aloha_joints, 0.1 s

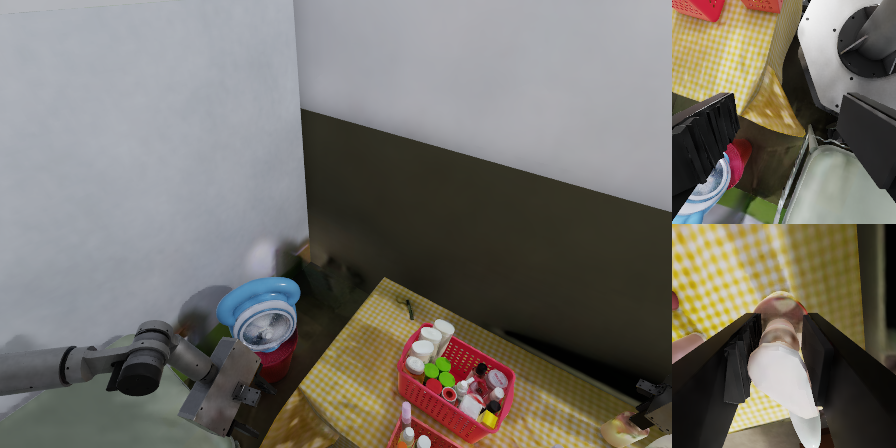R joints 90 -59 -63 -42 50 69 -71, 373 -720 157, 5 2 -100, 58 -81 1, 28. L joints 61 73 -33 -100 -43 61 33, 354 153 259, -2 -42 -91, -94 31 -12, 72. Base. Camera 82 -1 972, 78 -1 -63, -1 -100 0
[1.068, 1.279, -0.575, -1.747, -0.759, 1.058, 0.571, 1.00, 1.578, -1.023, -1.099, -0.732, 0.876, 1.202, -1.236, 0.40, 0.000, 0.000, 0.000]

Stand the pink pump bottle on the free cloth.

[1.068, 1.279, -0.575, -1.747, -0.759, 1.058, 0.571, 1.00, 1.623, -1.042, -1.109, -0.629, 0.866, 1.148, -1.286, 0.21, 0.000, 0.000, 0.000]
